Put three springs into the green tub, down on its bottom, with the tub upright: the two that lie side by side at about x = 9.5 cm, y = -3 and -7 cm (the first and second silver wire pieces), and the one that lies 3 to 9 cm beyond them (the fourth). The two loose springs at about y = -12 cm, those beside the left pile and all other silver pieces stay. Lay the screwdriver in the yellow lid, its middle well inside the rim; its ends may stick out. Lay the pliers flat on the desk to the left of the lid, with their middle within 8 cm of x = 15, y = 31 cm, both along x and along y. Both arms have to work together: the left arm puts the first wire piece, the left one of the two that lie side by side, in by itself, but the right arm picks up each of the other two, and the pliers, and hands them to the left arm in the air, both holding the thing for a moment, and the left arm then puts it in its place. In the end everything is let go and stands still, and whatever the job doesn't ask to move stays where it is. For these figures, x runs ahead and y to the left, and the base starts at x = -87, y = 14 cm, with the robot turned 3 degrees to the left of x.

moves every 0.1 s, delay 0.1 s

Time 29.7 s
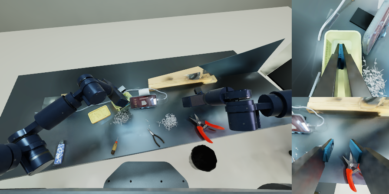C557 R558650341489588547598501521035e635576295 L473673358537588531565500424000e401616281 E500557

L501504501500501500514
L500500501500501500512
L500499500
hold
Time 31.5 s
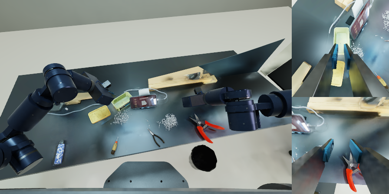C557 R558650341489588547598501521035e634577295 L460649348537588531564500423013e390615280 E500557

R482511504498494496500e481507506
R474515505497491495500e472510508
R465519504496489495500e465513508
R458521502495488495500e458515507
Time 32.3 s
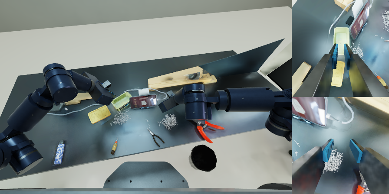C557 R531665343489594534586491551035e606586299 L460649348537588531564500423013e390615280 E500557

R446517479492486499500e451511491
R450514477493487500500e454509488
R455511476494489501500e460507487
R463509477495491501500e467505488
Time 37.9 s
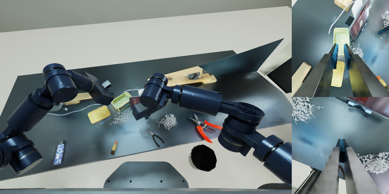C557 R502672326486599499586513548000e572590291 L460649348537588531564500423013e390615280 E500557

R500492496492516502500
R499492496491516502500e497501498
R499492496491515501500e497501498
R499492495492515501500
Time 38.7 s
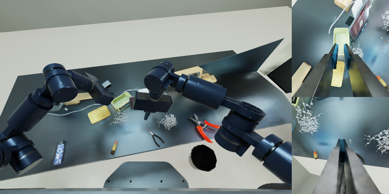C557 R501665322476596483597524499000e572589292 L460649348537588531564500423013e390615280 E500557

R500492497492515502500
R499492497491515502500
R499492496491515502500
R500493496492515502500
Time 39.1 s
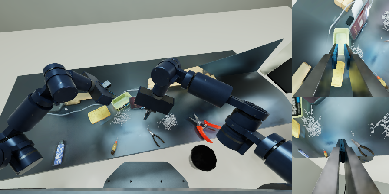C557 R501661321469592478593525473000e576590293 L460649348537588531564500423013e390615280 E500557

R500493496492515501500
R500493496492516501500
R499492496492516502500
R500493497492515502500e510514495
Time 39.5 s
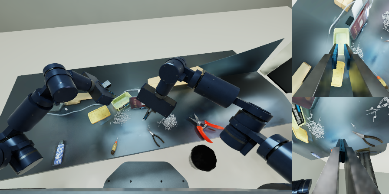C557 R500658319461588475583522449000e581593293 L460649348537588531564500423013e390615280 E500557

R500493497492515502500e508514494
R500493496492515502500
R500492496492515502500
R500493496492516502500
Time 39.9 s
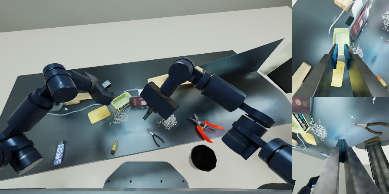C557 R500654317452584474568517429000e586599291 L460649348537588531564500423013e390615280 E500557

R500493497492516502500
R500493497491515502500
R499493496492515502500
R499493496492515502500
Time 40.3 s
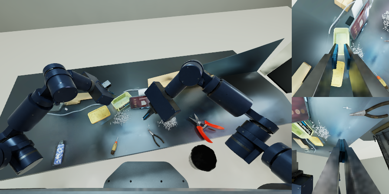C557 R500651316444579476548508413000e591604288 L460649348537588531564500423013e390615280 E500557

R500493497492515502500
R501496498496508501500
R500499499
hold
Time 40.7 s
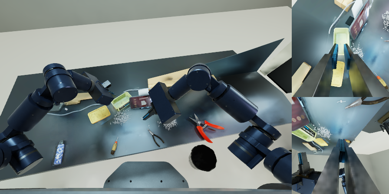C557 R499649315439576479534501406000e594608285 L460649348537588531564500423013e391616280 E500557

hold
L509502492501503498500e502505494
L532506473503510494500e508518479
L556506450506517489500e514530461
L567498434509520483500e517535446
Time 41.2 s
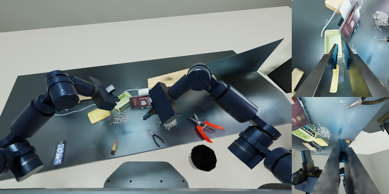C557 R499649315439576479534501406000e594608285 L470651340545584530556500417013e393620274 E500557

L563487433509518481500e518532440
L549480444507512483500e517523447
L529482465505506488500e510513465
L510493486502502495500e503505485
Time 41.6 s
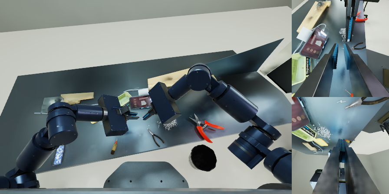C557 R499649315439576479534501406000e594608285 L493645315570566527535500406013e399632254 E500557

L502499498
hold
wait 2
R501500500 L503501502
L506502505
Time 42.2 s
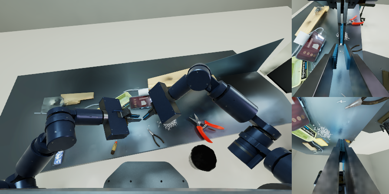C557 R499649315439576479534501406000e594608285 L495644313572564527535500406013e400633250 E500557

L506503504
L505503503
L503502502
L502501501e509501496
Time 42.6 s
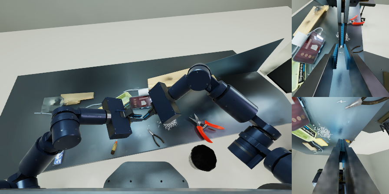C557 R499649315439576479534501406000e594608285 L497646315572564526535500406013e402633251 E500557

L501501500500500500488e509501496
L500500499499500500488
hold
hold
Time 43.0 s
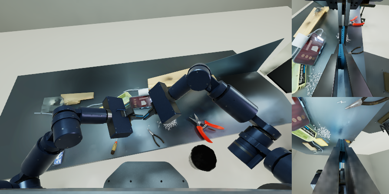C557 R500649315439576479534501406000e594608285 L498645315573563527534500406000e404633250 E500557

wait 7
R500500501500500500516
R500500500500500500516
R500499500500500500506
hold
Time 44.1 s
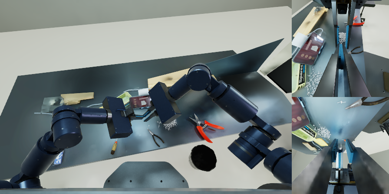C557 R500649315439576479534501406017e594608285 L497645315572564526534500406000e404633250 E500557

hold
hold
R508494503501498499518 L498492500
R515487505503495498518 L496484499
R520480508506489497500 L495474498
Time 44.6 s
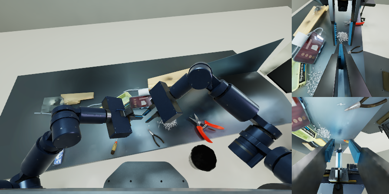C557 R502647315440577478536501407033e595607286 L496644315572564526535499406000e404633251 E500557

R523476509508485496500 L493468497
R514485506505492498500 L496480499e509497507
R503496502 L499495501e507500499
hold
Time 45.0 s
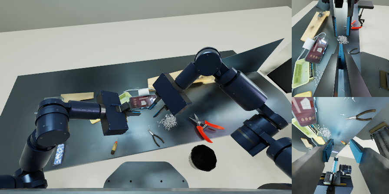C557 R509640318446581477549508413035e596601291 L495634314572564526534500406000e406631255 E500557

hold
hold
L497506508500498501500e497499501
L486524530499493503500e489499504
L469543556498487504500e481497507
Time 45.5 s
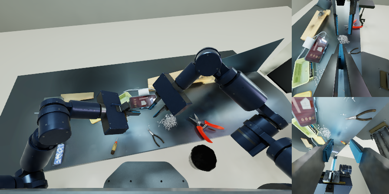C557 R508640318446581477549508413035e596601291 L493637317571565528537500407000e405631255 E500557

L452553573497482505500e476496509
L440553574497481505500e476494509
L439543563498483503500e478495507
L457527540499488501500e485497504
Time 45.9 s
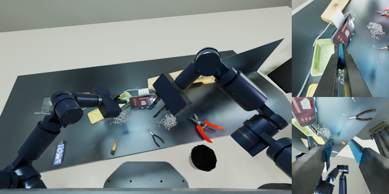C557 R508640318446581477549508413035e596601291 L472659346557571541559499419000e397630258 E500557

L482510516500495501500e494499501
L497501503
hold
hold
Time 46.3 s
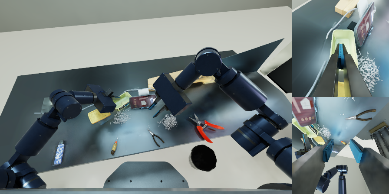C557 R508640318446581477549508413035e596601291 L464664353553572545565499424000e394629259 E500557

hold
L504503502
L508506503501500499500
L506509503
L503512503
L503513502
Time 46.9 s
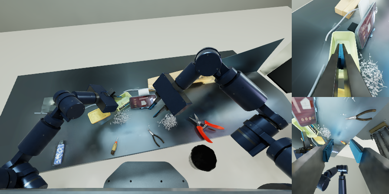C557 R508640318446581477549508413035e596601291 L467666354554571546565500424000e395629259 E500557

L503512502
L503512502
L503512503
L503510502
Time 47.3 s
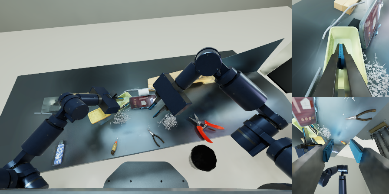C557 R508640318446581477549508413035e596601291 L468671355554571546565500424000e396629259 E500557

L502507501
L501503500500500500514
L500500501500500500512
L500500500
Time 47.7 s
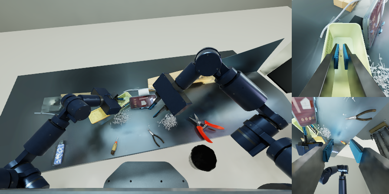C557 R508640318446581477549508413035e596601291 L469674356554571546565500424011e397629259 E500557

hold
hold
hold
L496483497
L492465493
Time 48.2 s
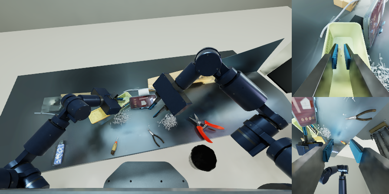C557 R508640318446581477549508413035e596601291 L469673355554571545565499424013e396629259 E500557

L485460488
L481460484
L475463479
L469465475
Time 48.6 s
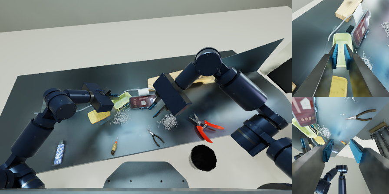C557 R509640318446581477549508413035e596601291 L462656350554571546565500424013e392629258 E500557

L481482485
L495497496
hold
hold
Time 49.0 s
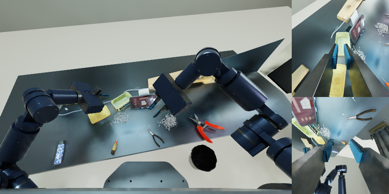C557 R508640318446581477549508413035e596601291 L455649345554571546565500424013e387629256 E500557

hold
R499501499501499500500e499499500
R498506498503495499500e496499500
R495513497506490498500e492497501
R493519496509487497500e488496501
R492524496511483496500e485496500
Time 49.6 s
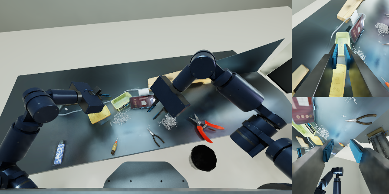C557 R507645317450583477558512419035e594600291 L455649345554571546565500424013e387629256 E500557

R492527496513479495500e481495500
R492529496514477494500e480494500
R494530497515475493500e479494499
R495529500516472493500e478494498
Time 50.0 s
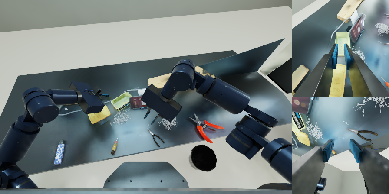C557 R505657315464591480581520446035e587598291 L455649345554571546565500424013e387629256 E500557

R497528502516471493500e478494497
R498525504515471492500e478494496
R499523506514472492500e478493496
R499519508513473492500e480493496
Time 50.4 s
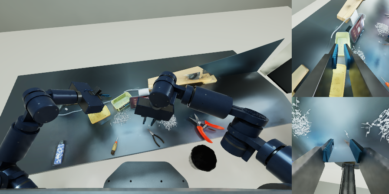C557 R504669317481598491598518491035e578596290 L455649345554571546565500424013e387629256 E500557

R500515510512475492500e482494495
R500510510510478493500e484495495
R500507508508482494500e488496496
R500505506506487495500e491497497
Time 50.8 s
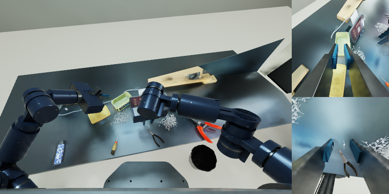C557 R504675320493600503596506528035e571594288 L455649345554571546565500424013e387629256 E500557

R500503504504493497500e495498498
R499500502502498499500e499500500
hold
hold
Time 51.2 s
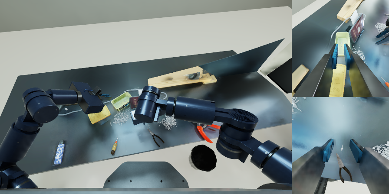C557 R504676322497600507593501537035e568593287 L455649345554571546565500424013e387629256 E500557

hold
hold
R501501499500498500489
R501502499500497500489
R501502499500497501500
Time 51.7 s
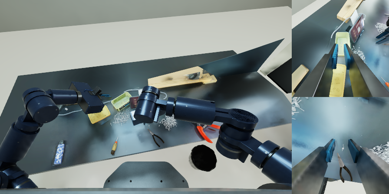C557 R503676322496600507592501539027e569593287 L455649345554571546565500424013e387629256 E500557

R501501499500496501500
R502501499500496500500
R501501499
R500502499499498500500
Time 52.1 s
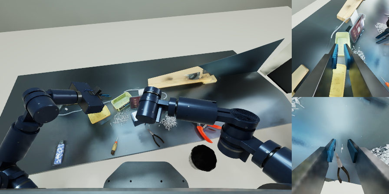C557 R504676322495600507590501543026e570593288 L455649345554571546565500424013e387629256 E500557

R501502499499496500500
R501501498500496500500
R501501498500497500500e501506497
R501502499500497500500e501506496
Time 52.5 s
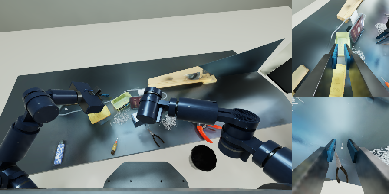C557 R504677321495600507588501548026e570594288 L455649345554571546565500424013e387629256 E500557

R501502499500497500500
R500502499
hold
R500502500
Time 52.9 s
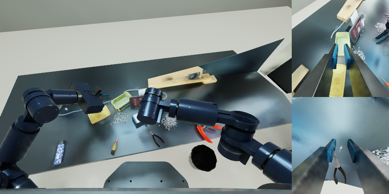C557 R505678321495600507586501551026e571595287 L455649345554571546565500424013e387629256 E500557

R500502500
R500502500
hold
R500502500
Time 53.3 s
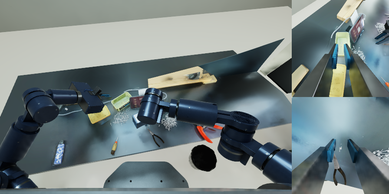C557 R505679321495600507586501550026e571596287 L455649345554571546565500424013e387629256 E500557

hold
hold
hold
R500499500
